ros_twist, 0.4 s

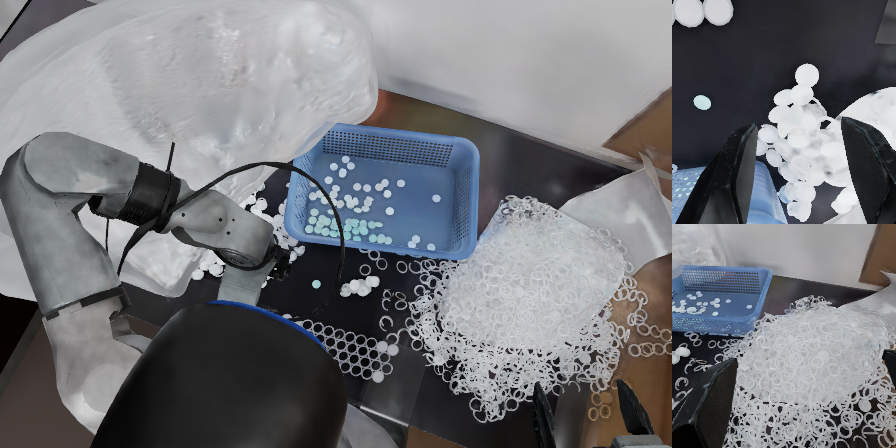R 163 -284 180, 89 35 -28, 36 -93 -1, 82. L 194 115 52, 5 2 -100, -6 100 1, 44. Camera 62 -41 753, 31 11 -94, 35 -94 0

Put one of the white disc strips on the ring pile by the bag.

right_twist: {linear: {x: 0.000, y: 0.000, z: 0.000}, angular: {x: 0.00, y: 0.00, z: 0.00}}
right_gripper: {position: 0.082}
left_twist: {linear: {x: -0.001, y: -0.006, z: -0.038}, angular: {x: 0.20, y: 0.01, z: -0.03}}
left_gripper: {position: 0.041}
